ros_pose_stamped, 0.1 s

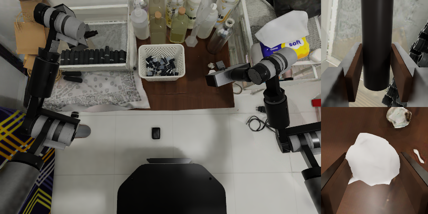R 669 -189 73, 33 12 -94, 34 -94 0, 37. L 838 389 110, 35 5 -94, -88 -33 -34, 22. Base. Camera 411 52 816, 15 0 -99, 0 -100 0
right_pose: {position: {x: 0.6693, y: -0.1895, z: 0.0729}, orientation: {x: -0.969, y: -0.171, z: -0.174, w: 0.029}}
right_gripper: {position: 0.0374}
left_pose: {position: {x: 0.8378, y: 0.3894, z: 0.1098}, orientation: {x: -0.805, y: 0.565, z: -0.129, w: 0.123}}
left_gripper: {position: 0.0223}
base: {forward: 0.0000, left: 0.0000, turn_left: 0.000}

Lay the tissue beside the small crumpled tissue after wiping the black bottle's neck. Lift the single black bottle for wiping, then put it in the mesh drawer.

right_pose: {position: {x: 0.6706, y: -0.1888, z: 0.0662}, orientation: {x: -0.974, y: -0.172, z: -0.144, w: 0.023}}
right_gripper: {position: 0.0000}
left_pose: {position: {x: 0.8432, y: 0.3891, z: 0.1001}, orientation: {x: -0.805, y: 0.565, z: -0.129, w: 0.123}}
left_gripper: {position: 0.0000}
